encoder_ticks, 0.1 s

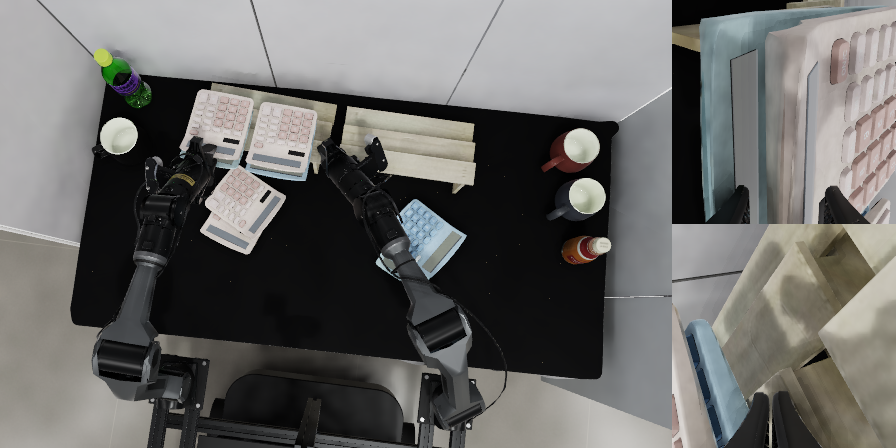R joints 28 122 -100 17 21 68, 514 10 131, 64 49 -59, -47 -35 -81, 0. L joints -6 97 -80 -10 33 -80, 475 245 170, 67 -15 -73, 72 -9 69, 24. Camera 192 -39 1394, 13 1 -99, 7 -100 0
2370,3431,911,2246,2285,2825,0,1979,3147,1140,1931,2426,1143,24

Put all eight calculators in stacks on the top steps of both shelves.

2370,3438,903,2239,2305,2829,0,1979,3142,1137,1935,2440,1142,23
